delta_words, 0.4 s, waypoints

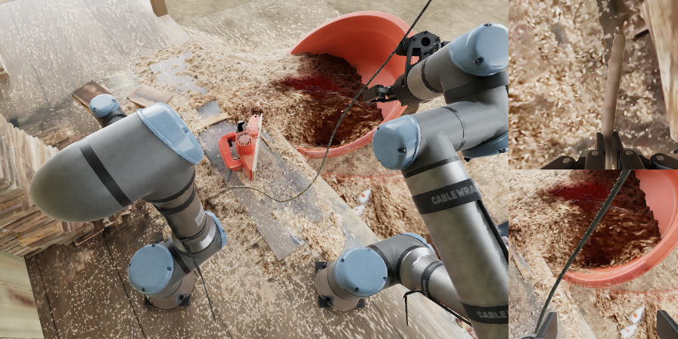R 346 509 522, 0 86 52, 100 0 -1, 88. L -415 875 555, 0 100 -1, -99 0 -14, 10. Camera 926, 1 85 52, 100 -1 0

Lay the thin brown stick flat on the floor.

L down 30 away 5 tipaway 0 close 10
